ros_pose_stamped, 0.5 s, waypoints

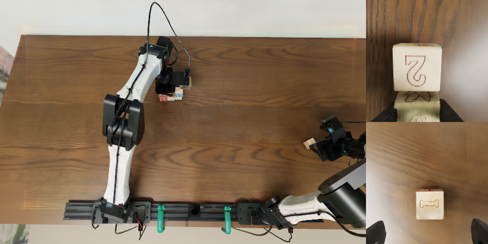R 241 -457 74, 35 19 -92, 44 -90 -1, 70. L 455 94 58, -1 -20 -98, -100 -3 2, 30. Camera 27 37 896, 33 1 -94, 1 -100 0
right_pose: {position: {x: 0.2411, y: -0.4565, z: 0.0736}, orientation: {x: -0.954, y: -0.220, z: -0.196, w: 0.053}}
right_gripper: {position: 0.0702}
left_pose: {position: {x: 0.4550, y: 0.0940, z: 0.0578}, orientation: {x: 0.713, y: -0.694, z: 0.067, w: 0.077}}
left_gripper: {position: 0.0299}

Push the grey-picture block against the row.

right_pose: {position: {x: 0.2410, y: -0.4566, z: 0.0734}, orientation: {x: -0.954, y: -0.219, z: -0.196, w: 0.053}}
right_gripper: {position: 0.0699}
left_pose: {position: {x: 0.4545, y: 0.0914, z: 0.0518}, orientation: {x: 0.714, y: -0.694, z: 0.060, w: 0.074}}
left_gripper: {position: 0.0696}
